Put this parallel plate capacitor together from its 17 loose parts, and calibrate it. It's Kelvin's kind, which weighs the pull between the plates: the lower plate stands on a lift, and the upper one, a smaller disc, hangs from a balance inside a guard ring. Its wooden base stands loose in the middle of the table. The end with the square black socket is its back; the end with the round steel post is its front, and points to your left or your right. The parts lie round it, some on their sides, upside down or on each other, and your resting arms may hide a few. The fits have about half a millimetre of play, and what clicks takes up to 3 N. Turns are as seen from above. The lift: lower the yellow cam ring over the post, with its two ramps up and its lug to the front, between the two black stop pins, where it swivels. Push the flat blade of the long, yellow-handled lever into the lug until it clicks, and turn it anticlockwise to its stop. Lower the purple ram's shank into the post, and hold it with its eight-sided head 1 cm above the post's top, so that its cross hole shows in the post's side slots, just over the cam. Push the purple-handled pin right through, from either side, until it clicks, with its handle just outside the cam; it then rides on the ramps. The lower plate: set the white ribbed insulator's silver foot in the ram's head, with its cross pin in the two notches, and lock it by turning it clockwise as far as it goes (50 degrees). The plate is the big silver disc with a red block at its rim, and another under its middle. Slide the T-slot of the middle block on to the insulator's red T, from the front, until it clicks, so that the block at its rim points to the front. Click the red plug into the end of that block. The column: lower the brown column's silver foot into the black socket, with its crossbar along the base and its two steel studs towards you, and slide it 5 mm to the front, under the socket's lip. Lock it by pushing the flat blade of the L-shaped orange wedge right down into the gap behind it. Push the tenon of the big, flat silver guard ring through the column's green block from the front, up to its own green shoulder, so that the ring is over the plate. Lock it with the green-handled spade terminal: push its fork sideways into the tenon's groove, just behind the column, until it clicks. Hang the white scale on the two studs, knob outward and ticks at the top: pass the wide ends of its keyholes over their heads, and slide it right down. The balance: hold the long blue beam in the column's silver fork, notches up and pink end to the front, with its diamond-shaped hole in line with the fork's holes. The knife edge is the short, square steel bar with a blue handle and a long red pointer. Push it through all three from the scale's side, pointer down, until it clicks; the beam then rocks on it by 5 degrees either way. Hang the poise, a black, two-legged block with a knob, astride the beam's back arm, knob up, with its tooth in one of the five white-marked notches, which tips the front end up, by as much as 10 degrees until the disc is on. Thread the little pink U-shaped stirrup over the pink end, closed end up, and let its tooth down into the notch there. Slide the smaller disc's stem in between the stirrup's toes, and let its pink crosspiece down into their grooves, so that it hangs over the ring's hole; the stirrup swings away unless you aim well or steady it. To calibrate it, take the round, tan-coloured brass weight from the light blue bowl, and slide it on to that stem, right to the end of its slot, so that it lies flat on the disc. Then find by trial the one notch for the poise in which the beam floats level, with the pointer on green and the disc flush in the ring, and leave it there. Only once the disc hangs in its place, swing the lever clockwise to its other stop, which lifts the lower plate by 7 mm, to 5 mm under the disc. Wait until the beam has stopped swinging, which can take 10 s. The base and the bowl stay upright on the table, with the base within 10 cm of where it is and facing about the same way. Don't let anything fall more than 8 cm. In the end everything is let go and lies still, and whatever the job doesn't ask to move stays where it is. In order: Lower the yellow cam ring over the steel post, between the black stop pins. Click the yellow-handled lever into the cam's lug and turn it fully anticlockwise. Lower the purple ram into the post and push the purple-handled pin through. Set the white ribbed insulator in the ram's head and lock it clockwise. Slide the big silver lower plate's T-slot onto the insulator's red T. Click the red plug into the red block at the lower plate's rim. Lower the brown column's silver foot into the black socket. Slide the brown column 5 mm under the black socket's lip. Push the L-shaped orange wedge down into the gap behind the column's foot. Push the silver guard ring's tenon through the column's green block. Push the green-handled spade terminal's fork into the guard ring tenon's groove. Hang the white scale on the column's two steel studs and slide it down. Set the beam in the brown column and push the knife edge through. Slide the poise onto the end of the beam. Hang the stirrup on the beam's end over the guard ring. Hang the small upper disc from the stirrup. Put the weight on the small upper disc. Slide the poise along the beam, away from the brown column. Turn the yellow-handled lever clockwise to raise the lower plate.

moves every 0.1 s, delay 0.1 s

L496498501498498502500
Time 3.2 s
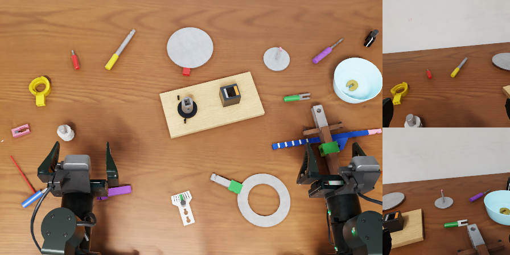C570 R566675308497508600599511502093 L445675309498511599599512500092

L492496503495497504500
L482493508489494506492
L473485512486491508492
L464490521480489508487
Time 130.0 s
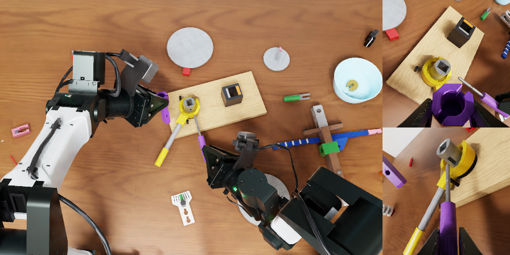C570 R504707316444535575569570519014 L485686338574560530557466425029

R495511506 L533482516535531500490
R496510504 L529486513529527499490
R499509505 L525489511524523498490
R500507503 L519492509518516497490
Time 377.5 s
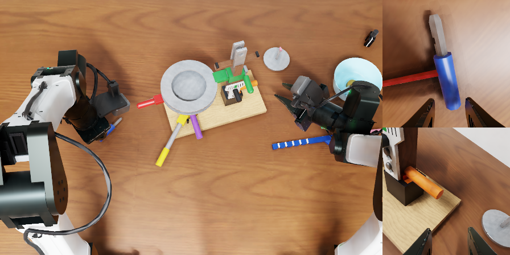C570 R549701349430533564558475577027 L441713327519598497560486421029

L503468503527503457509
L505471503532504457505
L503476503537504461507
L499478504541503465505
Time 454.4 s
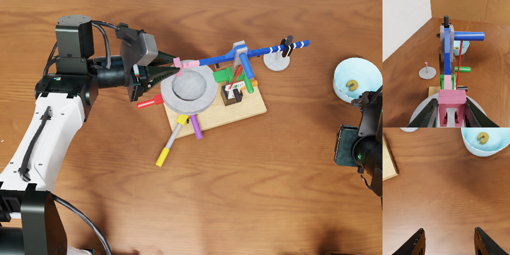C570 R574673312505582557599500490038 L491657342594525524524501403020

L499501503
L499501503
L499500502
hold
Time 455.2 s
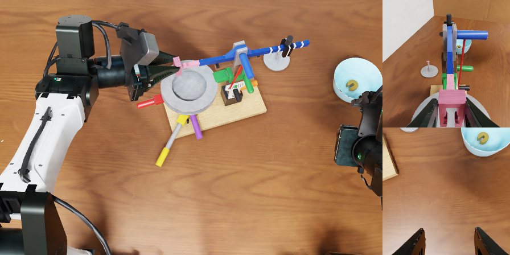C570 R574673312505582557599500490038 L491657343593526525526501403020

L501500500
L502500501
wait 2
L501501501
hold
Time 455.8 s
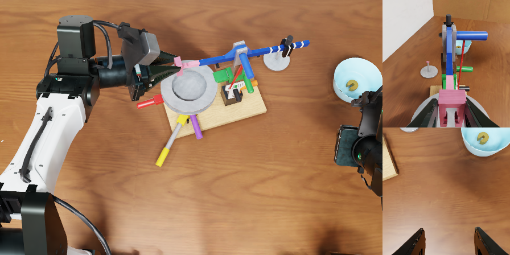C570 R574673312505582557599500490038 L492657343593526525526501403020

L501501501
L501501501
L501501501
L502501501
L502502501
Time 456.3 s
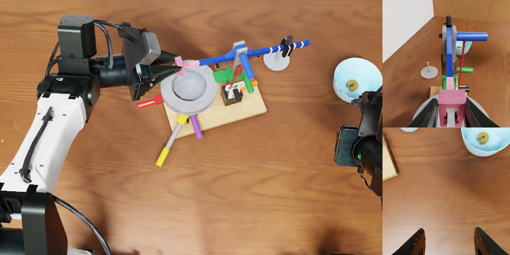C570 R574673312505582557599500490038 L492657343593526525526502403020

L501502501
L501502501
L501502501
L502503501
L502503501
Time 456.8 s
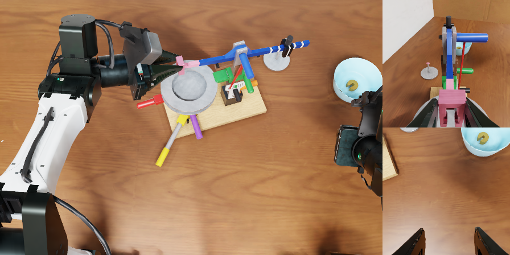C570 R574673312505582557599500490038 L493657343593526525526502403020

L503503501
L503504502
L502504501
L501504501
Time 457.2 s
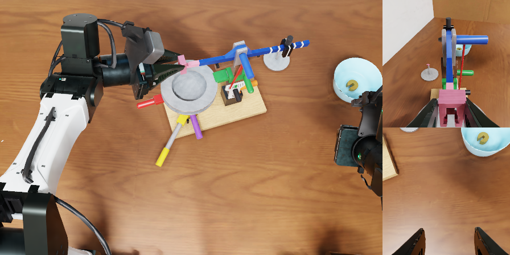C570 R574673312505582557599500490038 L494656343593526525526502403020

L500504501
L500505501
L500504501
L500504501
L500504501
L500504501
L500504501
L500503501
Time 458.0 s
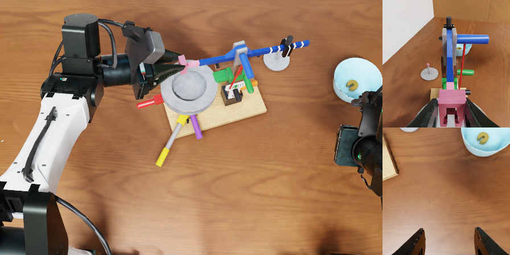C570 R574673312505582557599500490038 L494657343593526525526501403020

hold
hold
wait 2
L502500501
L503501502
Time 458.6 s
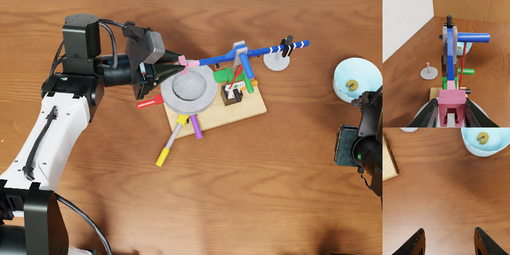C570 R574673312505582557599500490038 L494658344593526525526501403020

L505502502
L505502502
L505502502
L505502502
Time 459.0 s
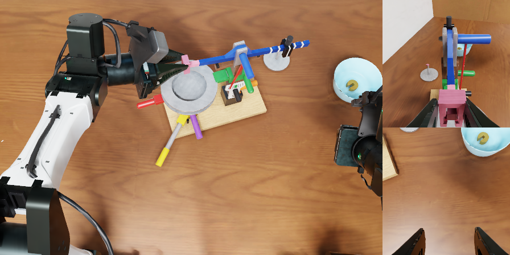C570 R574673312505582557599500490038 L495658344593526525525502403020

L504502501
L502502501
hold
hold
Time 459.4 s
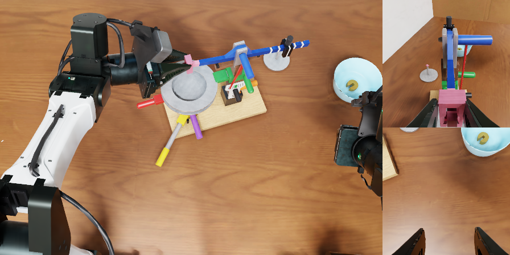C570 R574673312505582557599500490038 L496658344593526525526501403020

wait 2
L498502501
L496503502
L496504501
L496504501
L497502500
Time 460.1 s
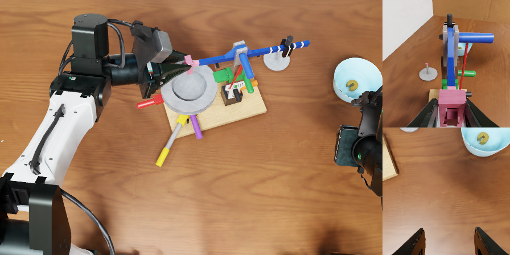C570 R574673312505582557599500490038 L496660345593526525526500403020

L497501501
L497500501
L497499501
L497500501
L497499501
hold
L499499500501500500527
L499499500501500500527
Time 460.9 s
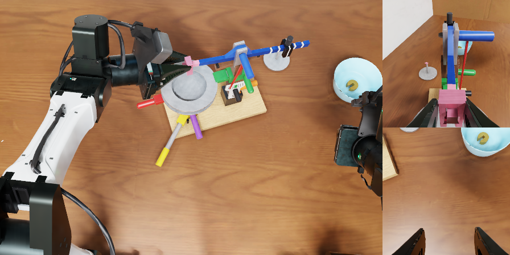C570 R574673312505582557599500490038 L496660345593526525526500403035

L499500500501500500520
hold
hold
hold
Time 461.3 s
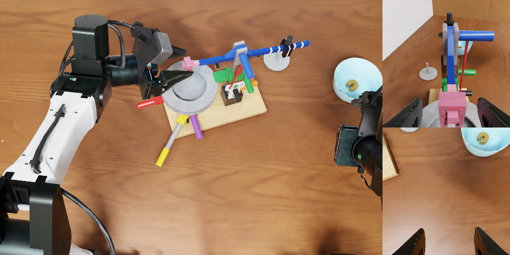C570 R574673312505582557599500490038 L496660345593526525526501403045

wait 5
R503503509504502499500 L498499499
R506505518507504499500 L497499498
R508522527508506499500 L493497497
R508543531506507499500 L490495495
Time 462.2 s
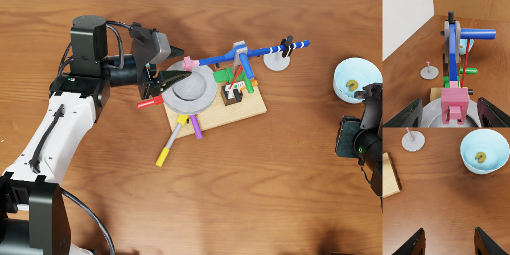C570 R575670321507573568599501489038 L495661345593526526526501404045

R504562531504507500500 L485494494499499500500
R500572528502505501500 L483491494498498500500
R490571527502501501500 L479491495495490500495
R483568527502497502500 L476491497494483500495
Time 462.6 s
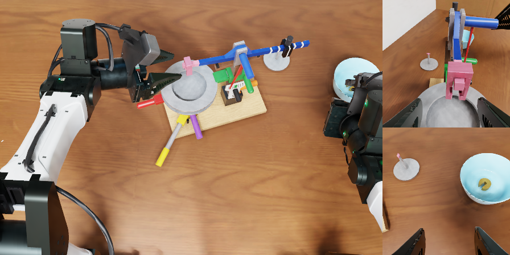C570 R576686337509562578599503486038 L489663344592529527530495405043

R476559527503494501500 L470501496487472497487
R473555526502492501500 L464514497479463495489
R471547525502490500500 L464527492472461491495
R472541523502489500500 L465533490471461489500
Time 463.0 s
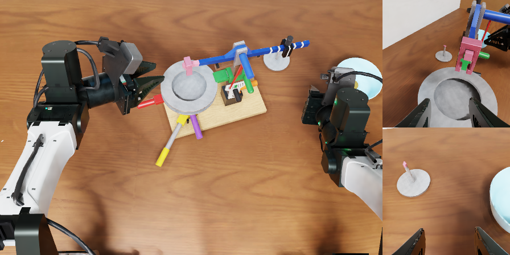C570 R569699350503552585600505494038 L480667341582531549555483418031

R474530524503489499500 L473526490478470491500
R474519528506489498500 L481517491486479494500
R475512529508489497500 L488504497494487497500
R476512527508489497500 L493497501498492498500
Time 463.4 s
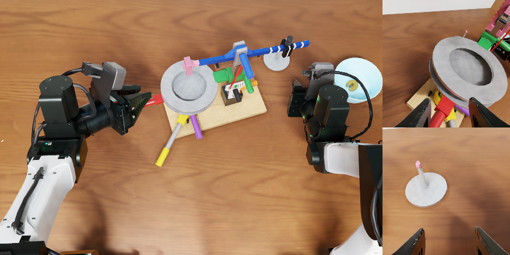C570 R562705362494543590600504504038 L474676336571536560570465438031

R479517521505491497500 L495494503500494499500
R480520517503492497500 L496494502500496499500
R484517511501493497500 L496494502500496500500
R487514507501495498500 L497493502500497500500
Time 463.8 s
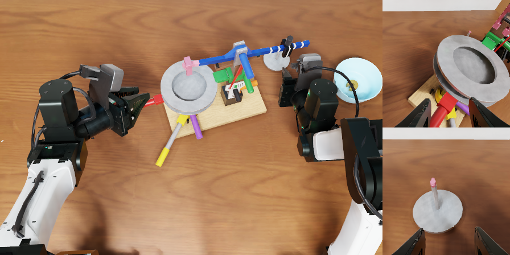C570 R559709369490538592599502510038 L473675336570536562571464440031

R490509503501496498500 L498494502
R491508500499497498500 L499496501
R492508498498497499500 L499497502
R493507498499497499500 L500497501
